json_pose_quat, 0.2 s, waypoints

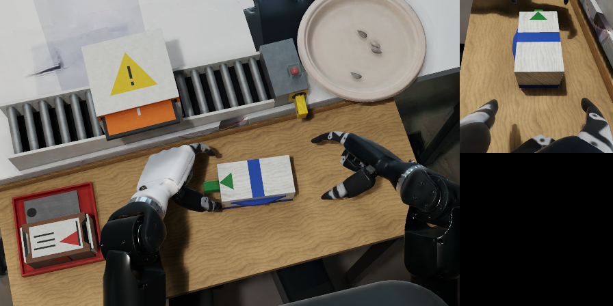R 438 -123 9, 2 76 -64, 100 -4 -1, 81, tips -20 64 178, -19 161 184, -23 86 125, -40 84 125, -57 84 117. L 449 45 10, -8 -73 -68, 100 -9 -2, 76, tips 21 78 170, 21 170 173, 26 105 118, 46 107 114, 62 108 107. Camera 123 74 1121, 31 -5 -95, -17 -99 0
{"right": {"position": [0.438, -0.123, 0.009], "rotation": [0.296, -0.654, -0.628, -0.301], "gripper": 0.081, "thumb": [-0.020, 0.064, 0.178], "index": [-0.019, 0.161, 0.184], "middle": [-0.023, 0.086, 0.125], "ring": [-0.040, 0.084, 0.125], "little": [-0.057, 0.084, 0.117]}, "left": {"position": [0.449, 0.045, 0.010], "rotation": [0.265, 0.672, 0.622, -0.302], "gripper": 0.076, "thumb": [0.021, 0.078, 0.170], "index": [0.021, 0.170, 0.173], "middle": [0.026, 0.105, 0.118], "ring": [0.046, 0.107, 0.114], "little": [0.062, 0.108, 0.107]}}

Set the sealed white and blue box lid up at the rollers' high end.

{"right": {"position": [0.438, -0.119, 0.010], "rotation": [0.297, -0.647, -0.635, -0.300], "gripper": 0.086, "index": [-0.019, 0.160, 0.184]}, "left": {"position": [0.447, 0.032, 0.009], "rotation": [0.277, 0.662, 0.628, -0.302], "gripper": 0.086, "thumb": [0.021, 0.076, 0.170], "index": [0.020, 0.173, 0.173]}}
